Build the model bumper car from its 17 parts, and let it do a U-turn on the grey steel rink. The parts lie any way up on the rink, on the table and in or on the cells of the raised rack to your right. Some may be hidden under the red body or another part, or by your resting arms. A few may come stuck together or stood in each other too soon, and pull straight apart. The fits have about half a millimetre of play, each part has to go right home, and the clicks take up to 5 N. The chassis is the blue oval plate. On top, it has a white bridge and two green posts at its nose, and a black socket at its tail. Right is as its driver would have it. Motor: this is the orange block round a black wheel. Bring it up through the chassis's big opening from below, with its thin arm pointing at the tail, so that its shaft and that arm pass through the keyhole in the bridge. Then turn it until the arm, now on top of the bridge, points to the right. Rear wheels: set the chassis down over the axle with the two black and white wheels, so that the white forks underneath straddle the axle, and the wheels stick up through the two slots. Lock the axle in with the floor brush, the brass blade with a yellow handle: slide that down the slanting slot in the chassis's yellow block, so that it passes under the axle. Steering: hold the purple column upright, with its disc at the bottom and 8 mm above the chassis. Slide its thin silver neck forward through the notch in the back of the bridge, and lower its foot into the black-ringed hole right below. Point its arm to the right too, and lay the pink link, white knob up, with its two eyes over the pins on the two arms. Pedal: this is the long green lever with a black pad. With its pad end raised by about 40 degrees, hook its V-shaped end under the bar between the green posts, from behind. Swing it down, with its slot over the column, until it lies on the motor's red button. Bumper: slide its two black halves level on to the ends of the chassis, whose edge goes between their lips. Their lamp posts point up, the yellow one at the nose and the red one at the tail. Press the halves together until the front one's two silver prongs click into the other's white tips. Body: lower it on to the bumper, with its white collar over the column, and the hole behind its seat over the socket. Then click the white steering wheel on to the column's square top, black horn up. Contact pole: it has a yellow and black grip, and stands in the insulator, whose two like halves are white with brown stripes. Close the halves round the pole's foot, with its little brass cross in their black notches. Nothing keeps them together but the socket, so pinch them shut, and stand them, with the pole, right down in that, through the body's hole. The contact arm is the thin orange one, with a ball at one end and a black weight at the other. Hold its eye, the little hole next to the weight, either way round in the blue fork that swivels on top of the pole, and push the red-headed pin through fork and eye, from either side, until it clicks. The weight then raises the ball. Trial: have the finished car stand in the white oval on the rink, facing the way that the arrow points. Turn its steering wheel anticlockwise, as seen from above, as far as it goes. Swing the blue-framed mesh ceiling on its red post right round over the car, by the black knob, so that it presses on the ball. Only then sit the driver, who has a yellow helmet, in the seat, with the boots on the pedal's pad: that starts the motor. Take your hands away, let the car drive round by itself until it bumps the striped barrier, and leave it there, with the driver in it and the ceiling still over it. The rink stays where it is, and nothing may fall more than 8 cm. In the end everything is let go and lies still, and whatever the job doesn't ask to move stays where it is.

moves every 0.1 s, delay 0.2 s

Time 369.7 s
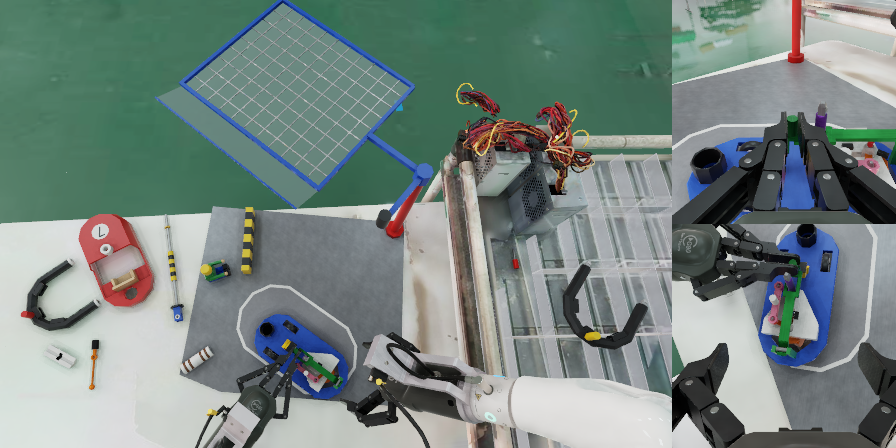C570 R516698251437577513542519589100e606597194 L492712261557516581582502442009e431651150

hold
hold
hold
hold
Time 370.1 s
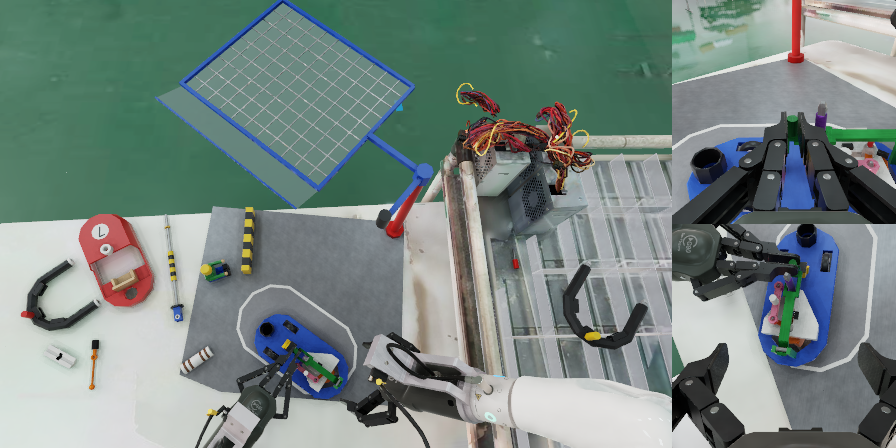C570 R516698251437577513542519589100e606597194 L492712261557516581582502442009e431651150

hold
hold
hold
hold
